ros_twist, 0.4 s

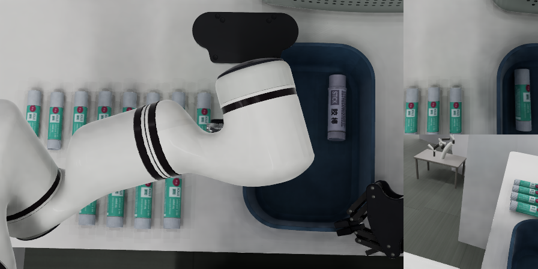R 175 -82 64, -15 81 -57, 95 28 14, 2. L 284 37 100, 12 8 -99, -3 -100 -9, 30. Camera 140 -2 903, 18 12 -98, 2 -99 -12

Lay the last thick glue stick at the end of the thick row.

right_twist: {linear: {x: 0.000, y: 0.000, z: 0.000}, angular: {x: 0.00, y: 0.00, z: 0.00}}
right_gripper: {position: 0.000}
left_twist: {linear: {x: 0.050, y: -0.065, z: -0.041}, angular: {x: 0.09, y: -0.10, z: 0.00}}
left_gripper: {position: 0.029}
